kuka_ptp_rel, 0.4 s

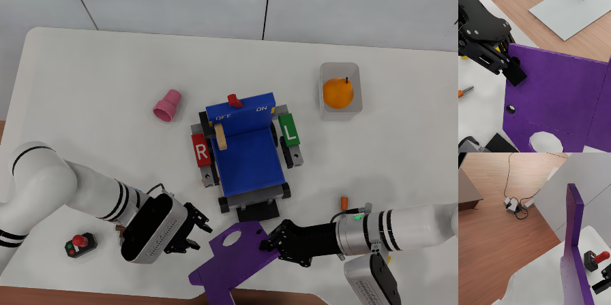R joints 14 96 -104 -96 -89 -79 56, 228 -46 169, -7 79 -61, 59 53 61, 8. L joints -29 -98 102 94 105 91 -89, 249 75 143, -13 -54 -83, -78 57 -25, 32. Camera 160 18 920, 30 1 -95, 2 -100 0

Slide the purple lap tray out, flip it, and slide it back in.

R: PTP_REL {A1 -22.77, A2 4.97, A3 -0.74, A4 -4.69, A5 1.54, A6 6.97, A7 20.24}
R: GRIP(0.0)
L: PTP_REL {A1 12.30, A2 7.24, A3 -14.39, A4 -7.56, A5 -13.01, A6 2.97, A7 -8.87}
L: GRIP(32.2)
